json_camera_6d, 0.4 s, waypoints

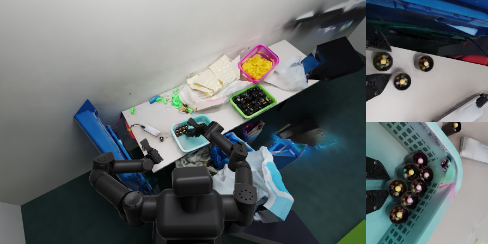R 35 85 1534, -55 17 82, 45 -77 46, 17. L -249 241 1424, -31 11 94, 77 -55 32, 37. Camera 1388, 0 -51 -86
{"right": {"position": [0.035, 0.085, 1.534], "rotation": [-0.708, -0.616, -0.345, 0.447, -0.769, 0.457], "gripper": 0.017}, "left": {"position": [-0.249, 0.241, 1.424], "rotation": [-0.556, -0.827, -0.084, 0.770, -0.550, 0.322], "gripper": 0.037}}

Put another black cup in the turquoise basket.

{"right": {"position": [0.028, 0.086, 1.534], "rotation": [-0.706, -0.618, -0.346, 0.447, -0.768, 0.459], "gripper": 0.016}, "left": {"position": [-0.248, 0.250, 1.436], "rotation": [-0.559, -0.825, -0.084, 0.767, -0.553, 0.327], "gripper": 0.019}}
